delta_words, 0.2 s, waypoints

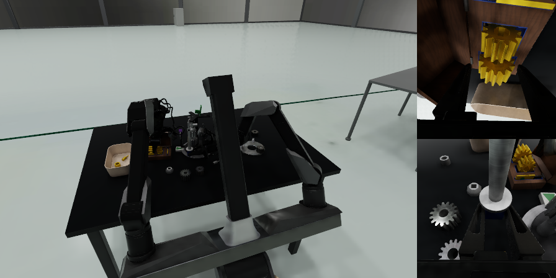R -86 600 844, -95 30 -2, -3 -2 100, 22. L -280 627 927, -25 96 9, 15 13 -98, 59. Camera 680, 0 53 85, 100 0 0

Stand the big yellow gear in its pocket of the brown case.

R right 0 close 22 L right 2 down 3 near 1 tipnear 1 open 5
